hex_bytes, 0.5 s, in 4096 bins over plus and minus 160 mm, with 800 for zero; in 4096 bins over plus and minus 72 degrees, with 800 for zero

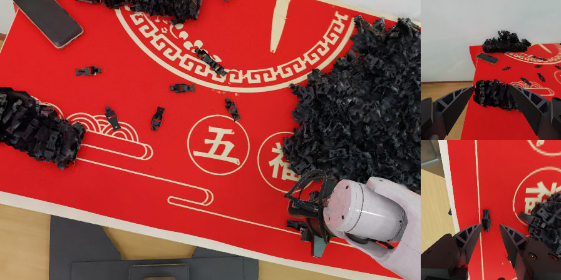R 315 798 54, 0 100 2, 25 -2 97, 38. L -326 669 199, 18 59 79, 97 0 -23, 80. Camera 846, 12 96 27, 99 -13 0

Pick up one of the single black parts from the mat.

7DA7D48798047F57EB86D800800800800800800000
